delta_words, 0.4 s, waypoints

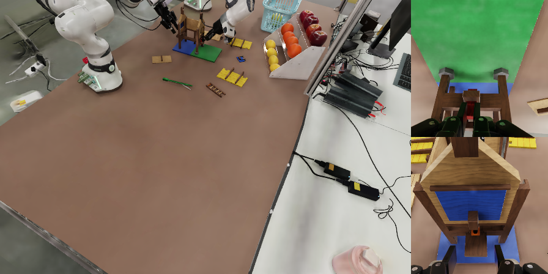R -139 762 1357, 60 77 -23, -36 0 -93, 48. L 41 769 1285, -63 73 26, -38 0 -93, 13. Camera 862, 5 82 58, 100 -6 0

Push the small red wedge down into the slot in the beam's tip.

R right 1 tipaway 0 open 1 L left 2 up 1 away 2 tipaway 0 close 11
